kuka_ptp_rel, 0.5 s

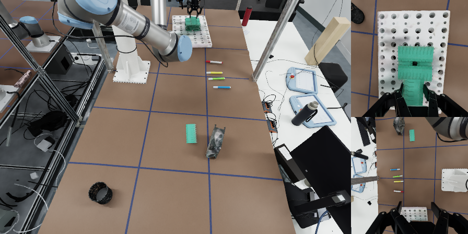R joints 42 -13 107 -142 114 149, 432 7 506, 12 5 -99, -99 1 -12, 87. L joints -69 -89 -101 -101 -138 -128, 475 608 163, -5 -9 -99, 99 10 -6, 60. Camera 419 -1140 1004, -3 57 -82, 100 7 1

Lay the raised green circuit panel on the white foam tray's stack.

R: GRIP(87.4)
L: PTP_REL {A1 -0.57, A2 2.37, A3 0.49, A4 -2.66, A5 -0.47, A6 0.27}
L: GRIP(26.4)
